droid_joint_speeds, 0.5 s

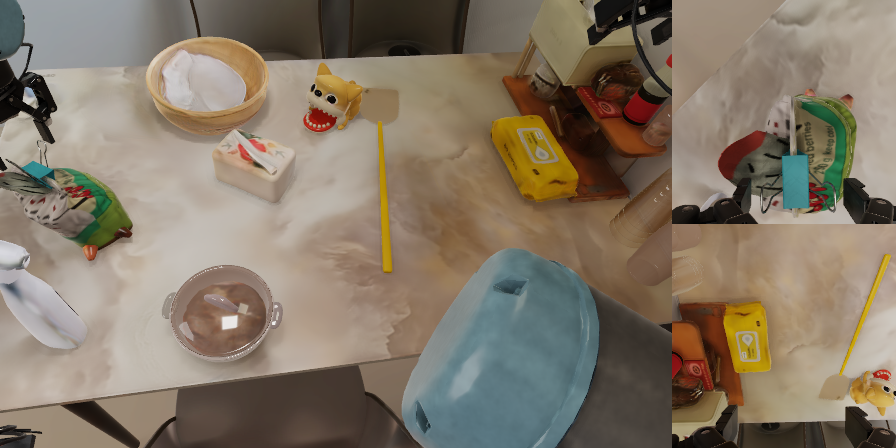R joints 44 -127 111 -94 -71 -41, 366 -485 414, 45 0 -89, 3 100 1, 88. L joints 69 -86 106 -101 -98 110, 456 349 183, -20 -6 -98, 75 -66 -11, 76. Camera -120 -1 748, 56 -15 -81, -16 -98 8

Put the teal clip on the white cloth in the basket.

[0.00, 0.00, 0.00, 0.00, 0.00, 0.00, 0.00, 0.00, 0.00, 0.01, -0.01, 0.00, 0.00, 0.20]
